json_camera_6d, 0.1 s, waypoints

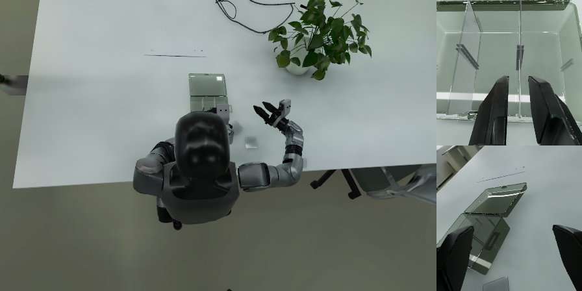R 170 -162 916, -69 -66 29, 62 -33 71, 67. L -7 -128 958, -19 -56 80, 98 -3 21, 17. Camera 926, 16 -26 -95
{"right": {"position": [0.170, -0.162, 0.916], "rotation": [0.378, -0.672, -0.637, 0.618, -0.329, 0.714], "gripper": 0.067}, "left": {"position": [-0.007, -0.128, 0.958], "rotation": [0.098, -0.825, -0.557, 0.976, -0.029, 0.214], "gripper": 0.017}}

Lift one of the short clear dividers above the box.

{"right": {"position": [0.170, -0.162, 0.916], "rotation": [0.379, -0.671, -0.637, 0.618, -0.329, 0.714], "gripper": 0.068}, "left": {"position": [-0.006, -0.128, 0.954], "rotation": [0.098, -0.824, -0.558, 0.976, -0.029, 0.215], "gripper": 0.017}}
